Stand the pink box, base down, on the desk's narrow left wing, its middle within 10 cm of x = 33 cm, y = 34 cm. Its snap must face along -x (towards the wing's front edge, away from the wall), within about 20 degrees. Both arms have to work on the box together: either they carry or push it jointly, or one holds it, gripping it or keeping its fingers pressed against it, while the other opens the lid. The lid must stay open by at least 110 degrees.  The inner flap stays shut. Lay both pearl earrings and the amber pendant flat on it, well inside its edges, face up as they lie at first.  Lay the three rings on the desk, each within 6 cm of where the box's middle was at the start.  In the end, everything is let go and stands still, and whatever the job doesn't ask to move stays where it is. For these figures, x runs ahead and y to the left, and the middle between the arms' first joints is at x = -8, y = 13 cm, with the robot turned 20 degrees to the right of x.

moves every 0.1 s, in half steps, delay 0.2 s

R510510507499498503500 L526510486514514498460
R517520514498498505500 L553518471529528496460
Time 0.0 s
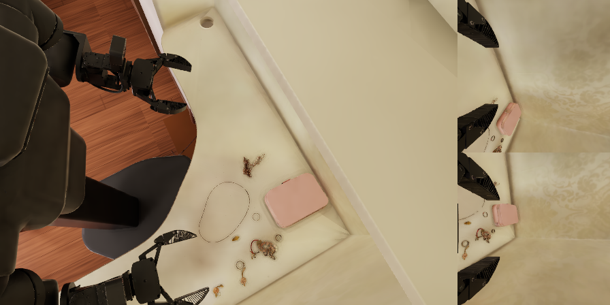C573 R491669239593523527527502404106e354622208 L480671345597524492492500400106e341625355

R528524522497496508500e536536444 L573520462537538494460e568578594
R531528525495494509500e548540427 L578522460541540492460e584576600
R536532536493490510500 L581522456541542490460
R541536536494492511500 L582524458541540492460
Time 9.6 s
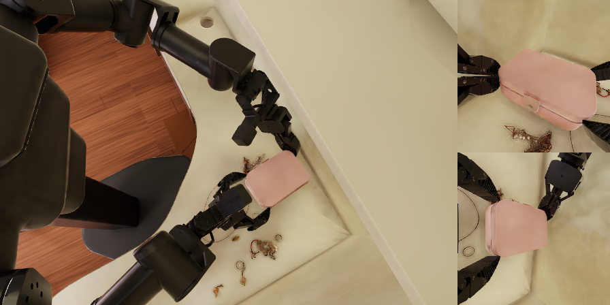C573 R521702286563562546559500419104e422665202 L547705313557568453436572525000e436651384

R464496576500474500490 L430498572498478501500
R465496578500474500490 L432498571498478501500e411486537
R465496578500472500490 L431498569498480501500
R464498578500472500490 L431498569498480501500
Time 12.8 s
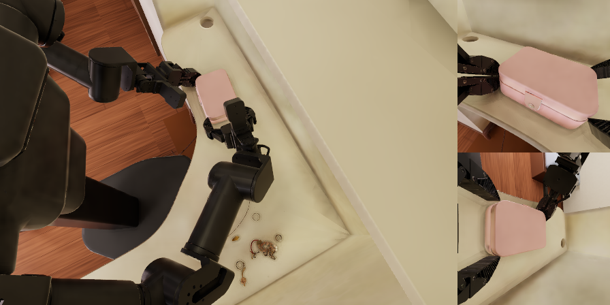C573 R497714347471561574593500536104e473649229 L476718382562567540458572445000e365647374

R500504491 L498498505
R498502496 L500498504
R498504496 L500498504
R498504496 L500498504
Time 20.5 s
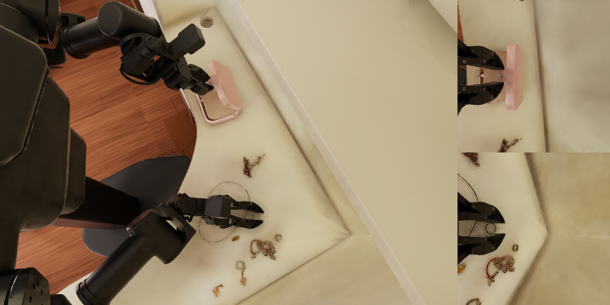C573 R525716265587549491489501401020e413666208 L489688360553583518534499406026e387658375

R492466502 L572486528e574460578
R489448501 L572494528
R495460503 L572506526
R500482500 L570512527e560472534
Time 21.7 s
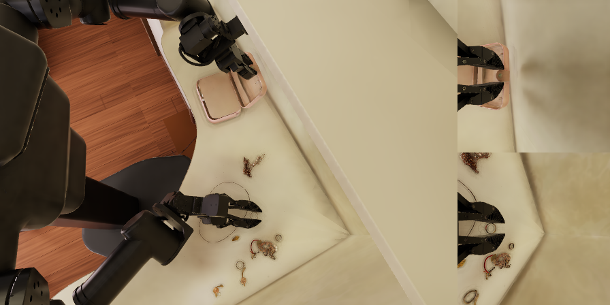C573 R523709265586550491490500401020e413666205 L518689371553583519534499406026e414648395

hold
hold
hold
R529500511 L500500500500502500519
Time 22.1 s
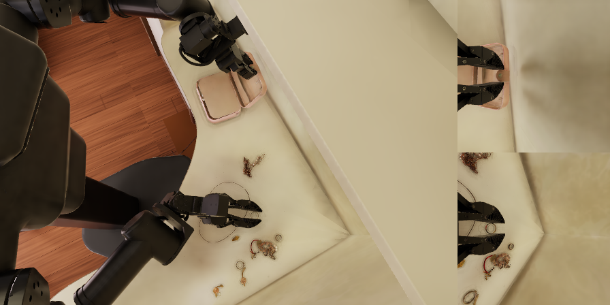C573 R523709265586550491490500401020e414666206 L518689371553583519534499406026e414647396

R557498524 L500500500500502500519
R595492540 L501500502501500502515
R615492548499504498490 L501500502500500500506
R617490548 L488482499e495476522
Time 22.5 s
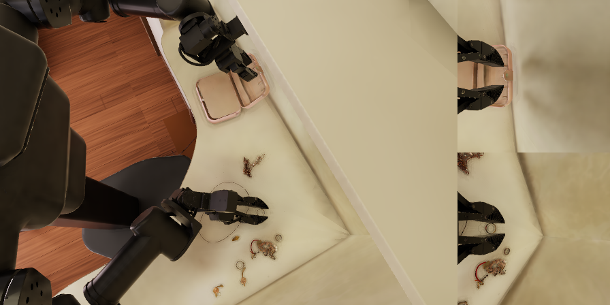C573 R532710269586551491490500400020e421667211 L518689371553583519534500406043e414646397

R608492547 L473464495e488464532
R579514528e578490530 L458462509505494496500
R551530514e560488512 L447472524506488493500
R525536502 L428486549507480490500e410460524
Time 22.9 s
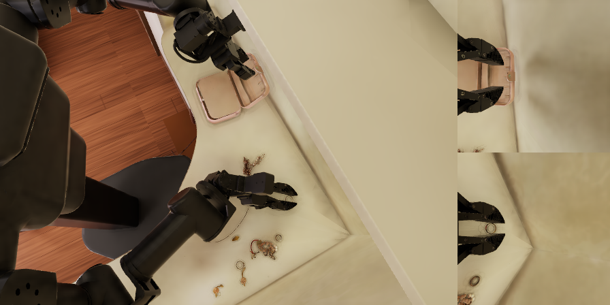C573 R552710278586550490488501401020e436668223 L514684371554582520535500406044e409641400

R512530501 L417492564508474488500e386456515
R503516501500500500514 L408498569508472490500
R501504502500500500513e519494485 L407498567508472488500
R499500503501500502511e524492480 L421498558507476490500
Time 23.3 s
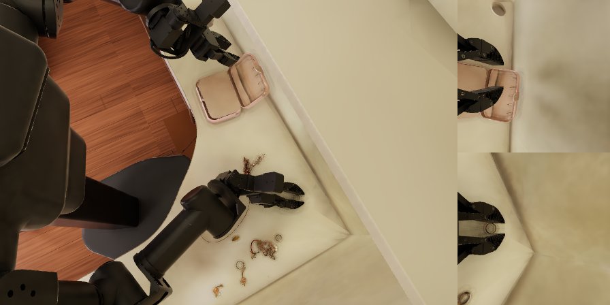C573 R556716278586550489488499401021e442667224 L499681383556575534551500414044e391636401

R502500499500498500505 L434500548504480494500
L468498526502490495500
L486502509
hold
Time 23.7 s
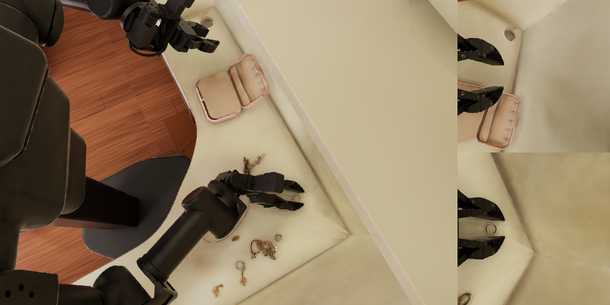C573 R556716278586550490488500401031e444666222 L487681392556571543562500421044e374635395

Le503494507
Le505496506
hold
hold
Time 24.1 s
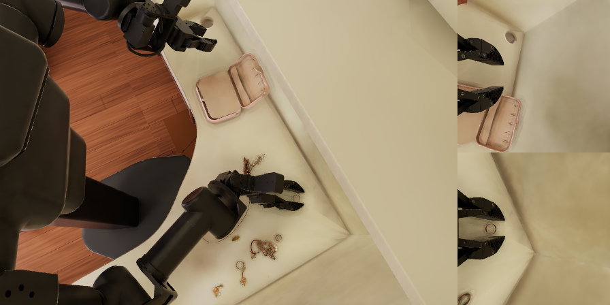C573 R556716278586550490488500401032e444666222 L487681392556570544562500421044e372635394

hold
hold
R488478499
R479456497
R465458472499504498500
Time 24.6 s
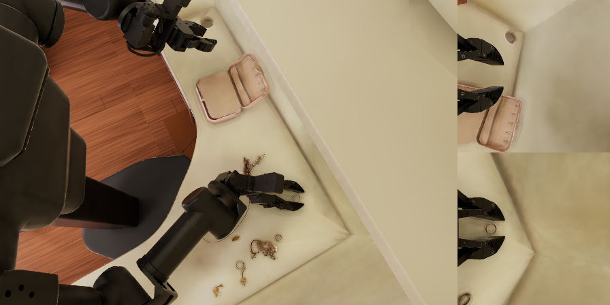C573 R555715278586550489488500401032e443666220 L487681392556571544562500421044e372634394

R452472443499508498500
R437490417500510500500e451496428
R431492408501510502500e443490420
R436492408500510500500
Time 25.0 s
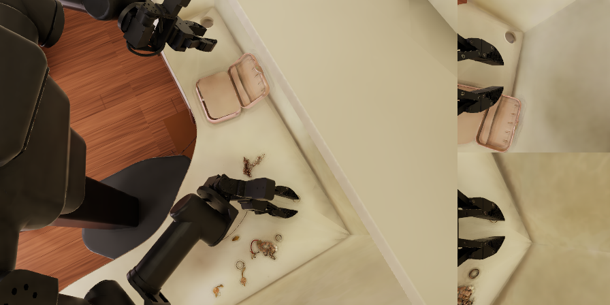C573 R546708268586550485483500401032e437666211 L487681392556570544562500421044e372634394

R440492418500510500500
R466512441500508500500
R493528461
R502522481
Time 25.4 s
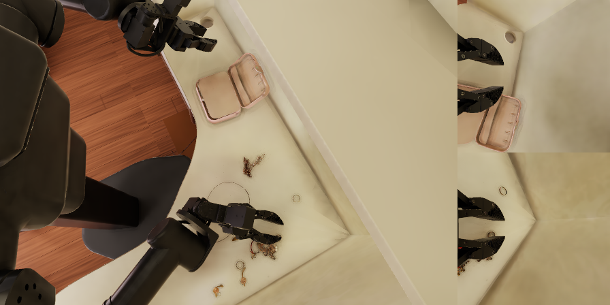C573 R535708252584550480477500403032e428664200 L487681392556570544562500421044e372634394

R502508490e491502504
hold
hold
hold
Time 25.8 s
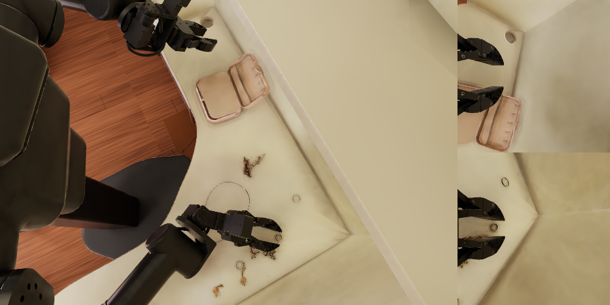C573 R536711250584550479476500403032e426663199 L487681392556570544562500421044e372634394

hold
R511512499
R522526499
R522528494
R520522495
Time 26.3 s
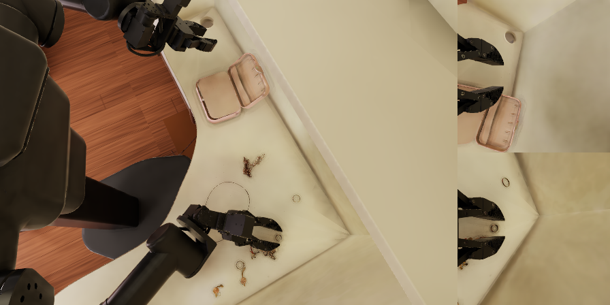C573 R537714250584550480477500403032e426664200 L487681392556570544562500421044e372634394

R512514497
R505512496
R499510498501502502468
R499508498499502503468
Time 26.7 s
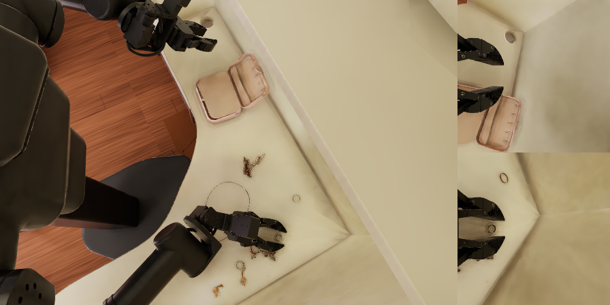C573 R540715250585549480476500403032e428665202 L487681392556570544562500421044e372634394

R497508499499500503476
R497506499499500503483
R497506499500500500483
R497506499500500500483
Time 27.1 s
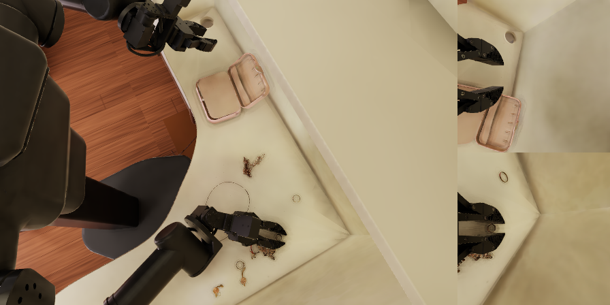C573 R540716249584549479476500403018e428665202 L487681392556570544562500421044e372634394

R497496499
R496486500
R492466502
R492448502
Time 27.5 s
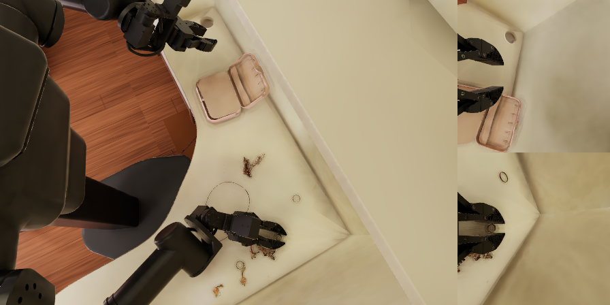C573 R539716249584550479476500403018e428664202 L487681392556570544562500421044e372634394

R499458503
R503480501
R504492498
R504492498
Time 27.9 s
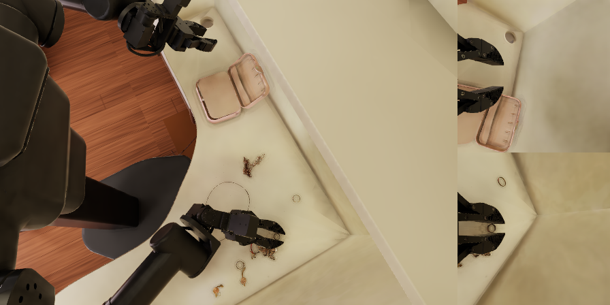C573 R538710250584550479476500403018e428664200 L487681392556570544562500421044e372634394

R504492498
R504492498
R504492498
R502494499
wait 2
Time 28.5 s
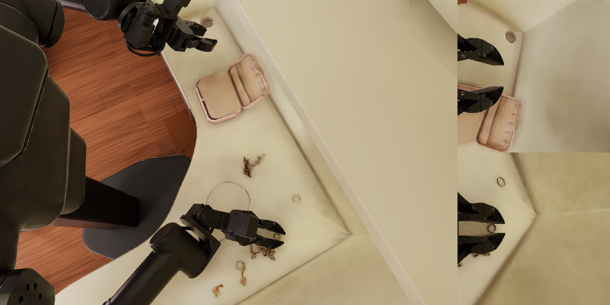C573 R538710250584550479476500403018e428664200 L487681392556570544562500421044e372634394

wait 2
R515498528
R531498558500502500490
R545496592501504502490
R550498603
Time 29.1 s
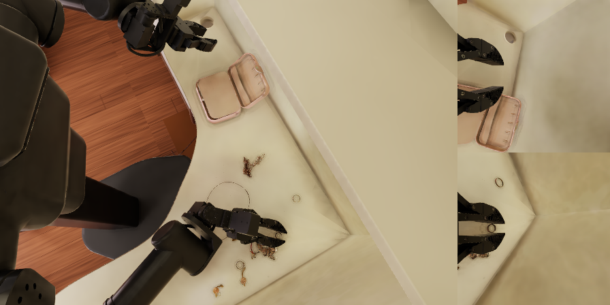C573 R541709254584550478475500403018e431665205 L487681392556570544562500421044e372634394

R543514579
R533532547500502500490
R516540517
R507534510
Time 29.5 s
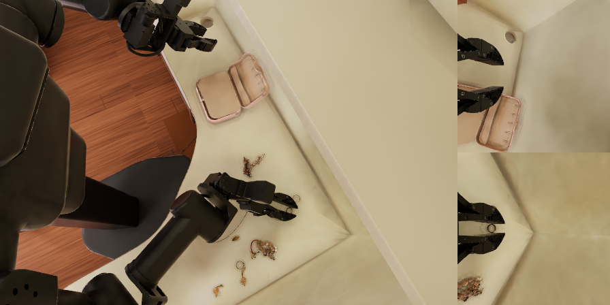C573 R549712268583550476472500404018e438667219 L487681392556570544562500421044e372634394

R503520501500498500514e515496493
R500508504500498500513e516496491
R501502502498498501511
R499502503500500500505
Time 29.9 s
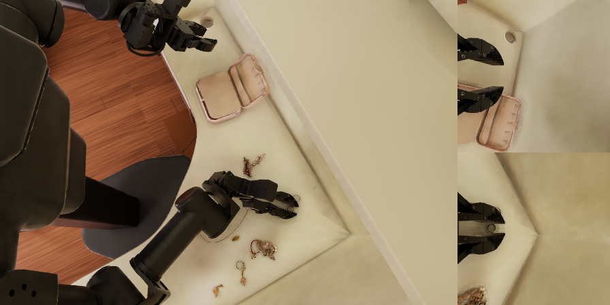C573 R550716269583550476472500404025e440667222 L487681392556570544562500421044e372634394

hold
hold
hold
hold
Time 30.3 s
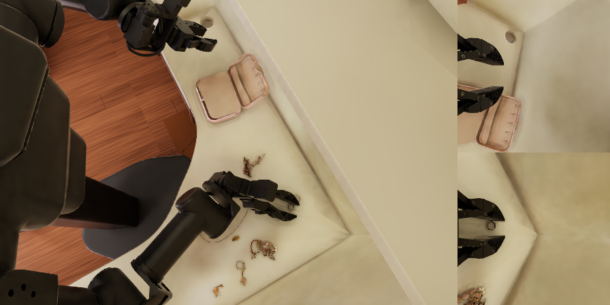C573 R550716269583550476472500404029e441667221 L487681392556570544562500421044e372634394

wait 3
R487476500500500500505
R472452497500502500505
R446456468500508500500
R424476440500514500500
R404494416500518500500
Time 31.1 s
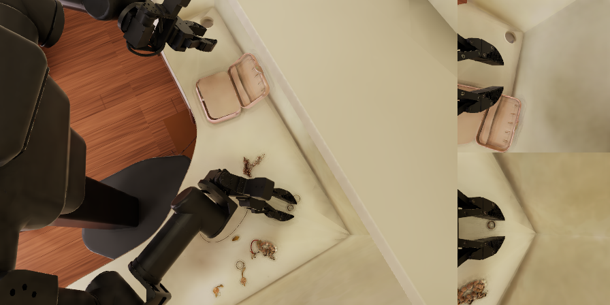C573 R545709268583550474470500405033e437667217 L487681392556570544562500421044e372634394

R398494413502520499500
R394496408501522502500e390494463
R395494410500522500500e380490474
R395498412501522502500
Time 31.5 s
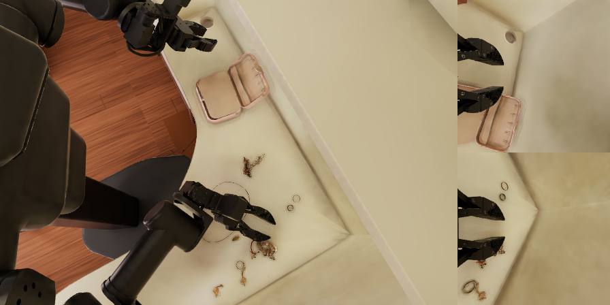C573 R526707251579549463457500410033e422666207 L487681392556570544562500421044e372634394

R402498415501520502500
R440512433500514500500e417480496
R473530451500508500500e433490518
R488526468499506503500
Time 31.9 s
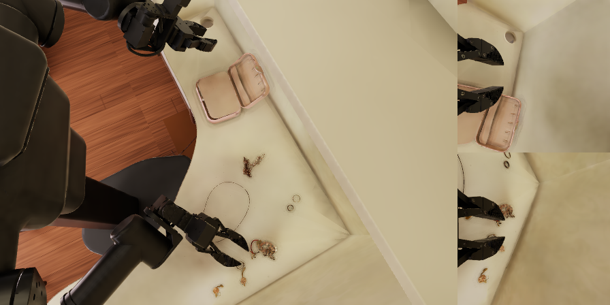C573 R509707236574549454447501416033e405663203 L487681392556570544562500421044e372634394

R497508484
R501498497
hold
hold
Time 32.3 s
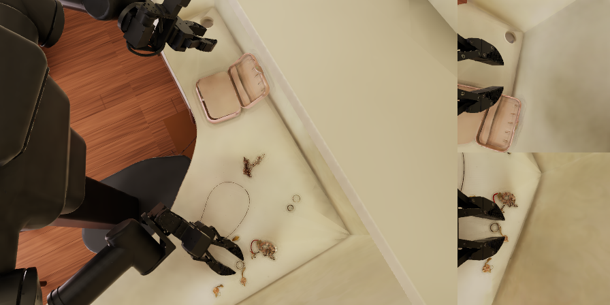C573 R507711232572550452444500417033e400663205 L487681392556570544562500421044e372634394

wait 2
R510512493
R520526491
R522528490
R518522492e502506514
R510514493e497504512
R504508494
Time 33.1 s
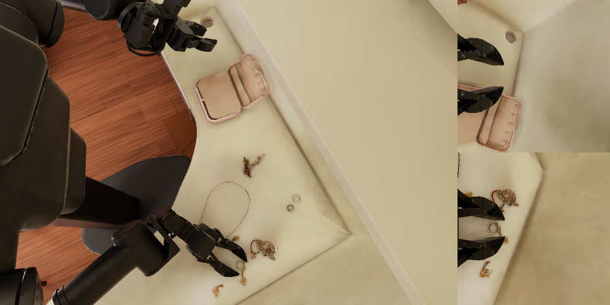C573 R511716231572550452445500417033e401663206 L487681392556570544562500421044e372634394

R499506498500500500466
R500504500501500502466
R497504499501500502475
R497504499501500502479
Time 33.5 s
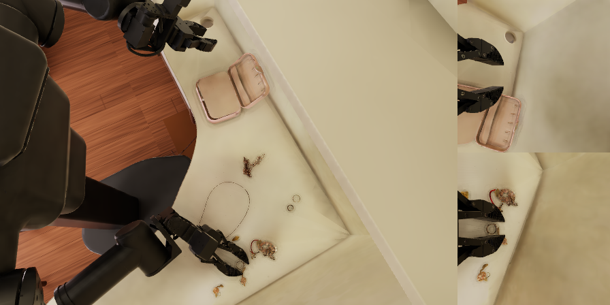C573 R511716230572549452444500417022e401664207 L487681392556570544562500421044e372634394

R497506499501500502479
R497504499501500502479
R497496499
R497486499
R493466503
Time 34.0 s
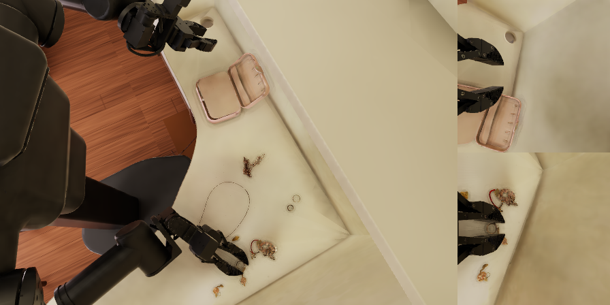C573 R511716230572550452444500417022e401664207 L487681392556570544562500421044e372634394

R492448506
R496464506
R500486504e490500507
Re491500509
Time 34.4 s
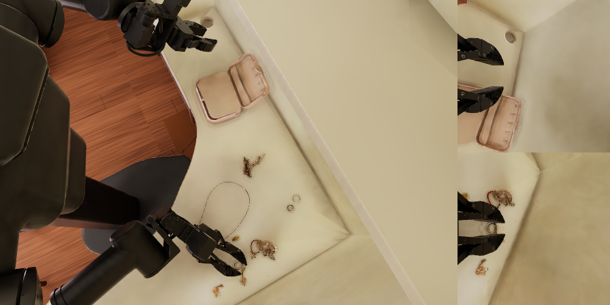C573 R510710230572550452444500417022e400663206 L487681392556570544562500421044e372634394

R500496500
R502494499
R503494501
hold
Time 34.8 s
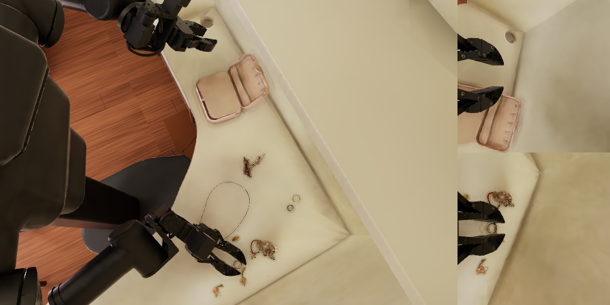C573 R509710231572551452444500417022e399663207 L487681392556570544562500421044e372634394

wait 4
R519500527500494500490
R537500551500486500490
R559498581499478498490
R569498596500474500490
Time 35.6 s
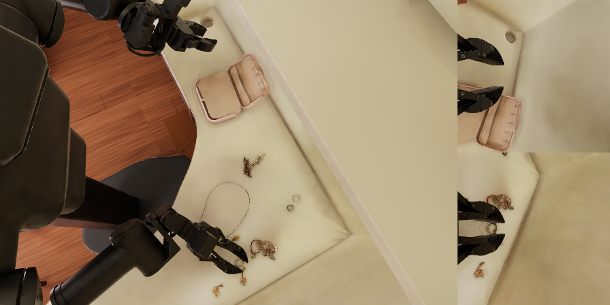C573 R513709235574550455448500414022e402664208 L487681392556570544562500421044e372634394

R576496608502472499490
R579494609501470497490
R579496609499470498490
R579496609500472500490
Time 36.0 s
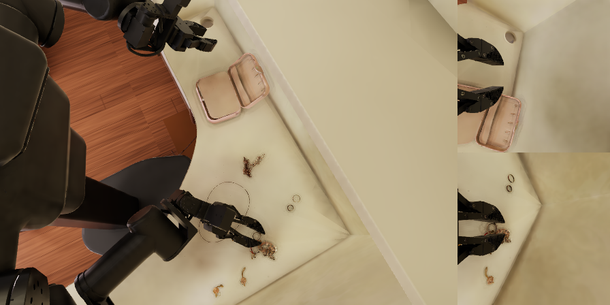C573 R527709256582550471466500406022e414668214 L487681392556570544562500421044e372634394

R572496599500474500490e588502523
R564496587500476500490e585496516
R549514554499484498490
R533532529499492498490
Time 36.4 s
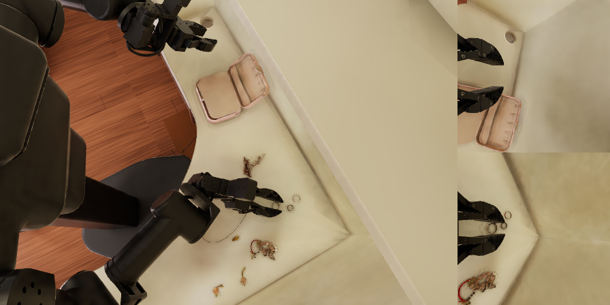C573 R541709275585551487485500401022e428669220 L487681392556570544562500421044e372634394

R513540509
R506532504e523496494
R503516501500500500514e522496490
R504504498497500499513
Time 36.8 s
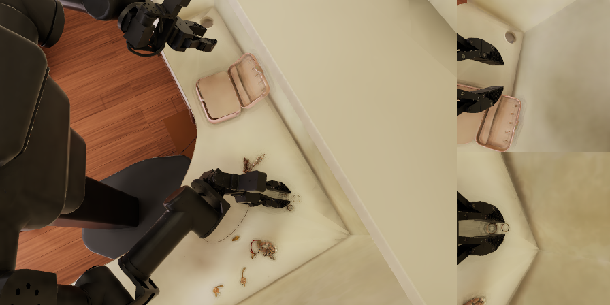C573 R545715279586550490488501401022e434668222 L487681392556570544562500421044e372634394

R502500499500500500511
R500502500500500500505
hold
hold
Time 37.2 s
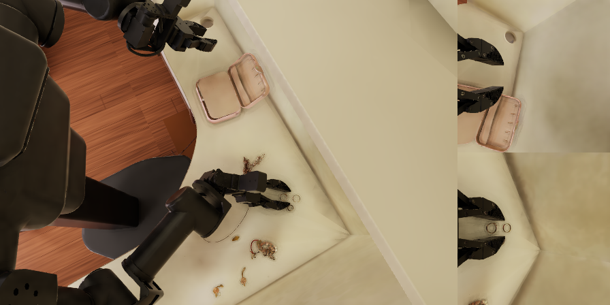C573 R545716279586550490488500401033e436668220 L487681392556570544562500421044e372634394

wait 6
R488478497
R476456496
R451458479502504499500
R428474458502506499500
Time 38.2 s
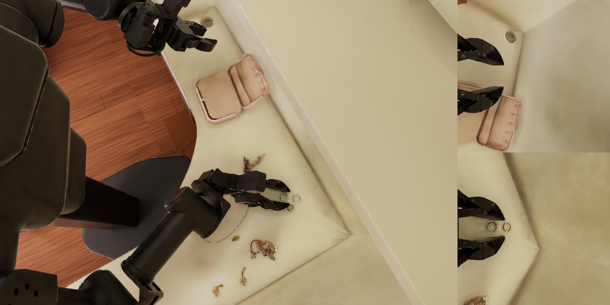C573 R543712278586550489488499401033e433668217 L487681392556570544562500421044e372634394

R405492438501506502500e435492431
R398492432501508502500e424484427
R393494430501508502500
R391494431500508500500
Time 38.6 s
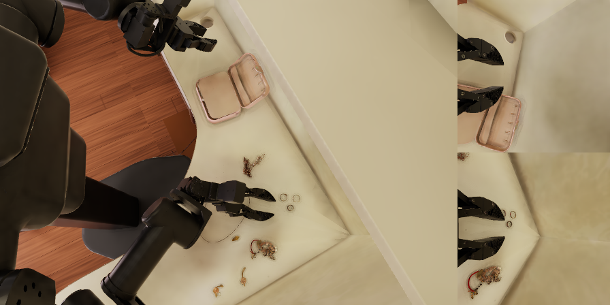C573 R527708267585550485483499402033e423666207 L487681392556570544562500421044e372634394

R398496432500506500500
R404500441501506502500e409464456
R441514454e430476482
R473534466502504504500
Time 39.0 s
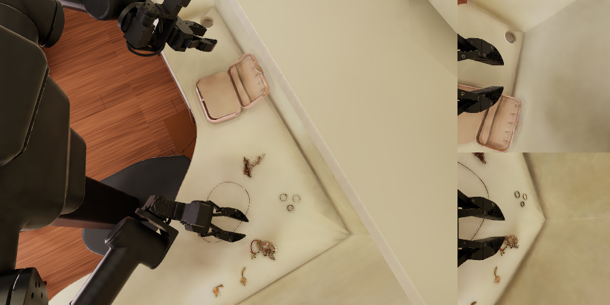C573 R508706254585549480478499402033e410661196 L487681392556570544562500421044e372634394

R495522480
R498508492
hold
hold
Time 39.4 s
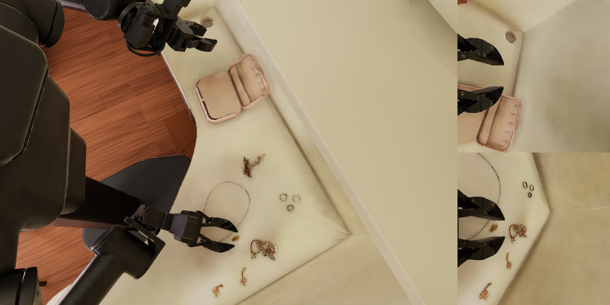C573 R505711250584550479476500403033e403658193 L487681392556570544562500421044e372634394

R511512499500488500494
R519526498500476500494
R520528491497484499495
R518522492499494498500
R511514499
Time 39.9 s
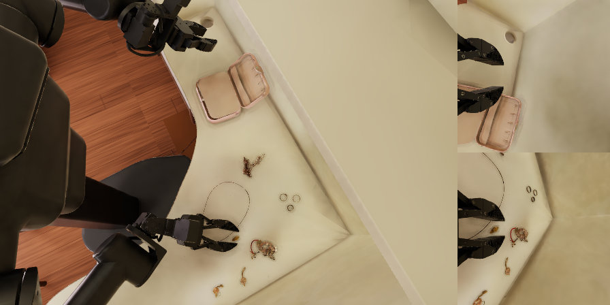C573 R507715249586550488487499401029e405657190 L487681392556570544562500421044e372634394

R506508499
R502504499500500500472
R500504500499500503472
R499504498499500503480
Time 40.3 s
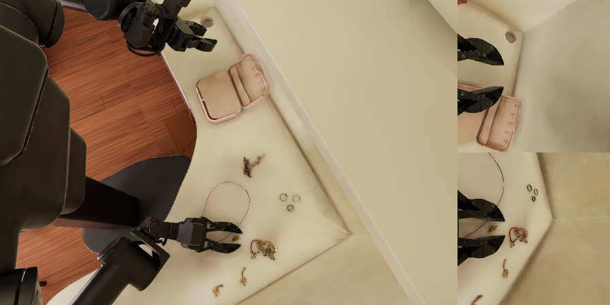C573 R509716250586549490488501401020e406657190 L487681392556570544562500421044e372634394

R497504499498500501489
R497504499498500501489
R497504499500500500489
R497494499
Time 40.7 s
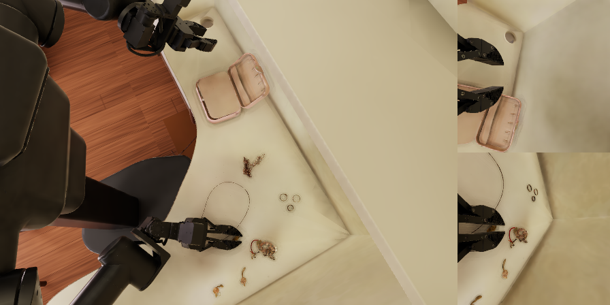C573 R509716249586549489488500401012e406657190 L487681392556570544562500421044e372634394

R498486501
R494466501
R490446502
R495460503
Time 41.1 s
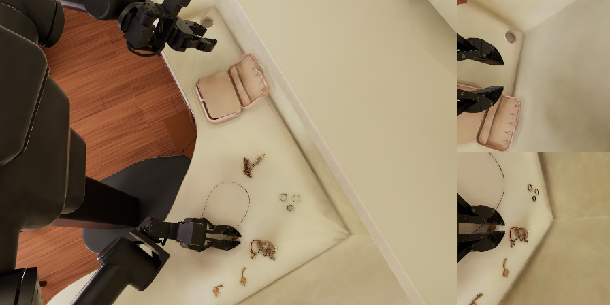C573 R508714249586550489488499401011e406656189 L487681392556570544562500421044e372634394

R500482504
R503494501
R503494501
R503494501
